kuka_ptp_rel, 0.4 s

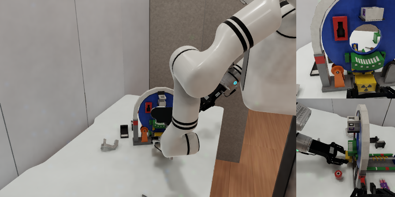R joints 29 92 -17 134 -39 -89 276, 218 -92 137, 62 33 -71, 45 -89 -2, 15. L joints -49 -99 25 -57 95 48 -356, 334 21 43, 40 -78 -49, -90 -44 -3, 40. Camera 117 763 515, 32 -88 -37, -94 -34 0

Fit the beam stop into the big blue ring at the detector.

R: GRIP(13.8)
L: PTP_REL {A1 -0.19, A2 -0.32, A3 0.57, A4 0.46, A5 -0.29, A6 0.43, A7 -0.31}
L: GRIP(0.0)
